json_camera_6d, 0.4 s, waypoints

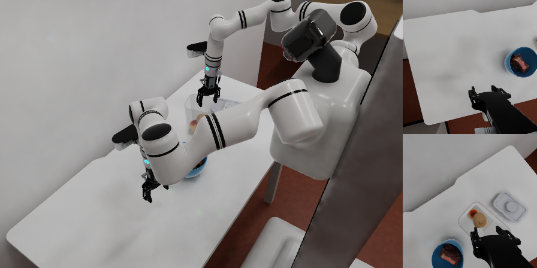R 26 -132 1344, -8 70 71, 89 -27 38, 61. L -136 180 1042, 0 72 69, 68 -50 53, 62. Camera 1006, 0 -72 -70
{"right": {"position": [0.026, -0.132, 1.344], "rotation": [-0.458, -0.660, 0.596, 0.885, -0.274, 0.376], "gripper": 0.061}, "left": {"position": [-0.136, 0.180, 1.042], "rotation": [-0.730, -0.472, 0.494, 0.683, -0.505, 0.528], "gripper": 0.062}}

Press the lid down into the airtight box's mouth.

{"right": {"position": [0.076, -0.189, 1.365], "rotation": [-0.666, -0.571, 0.480, 0.741, -0.430, 0.516], "gripper": 0.062}, "left": {"position": [-0.136, 0.180, 1.042], "rotation": [-0.731, -0.471, 0.494, 0.683, -0.505, 0.528], "gripper": 0.062}}
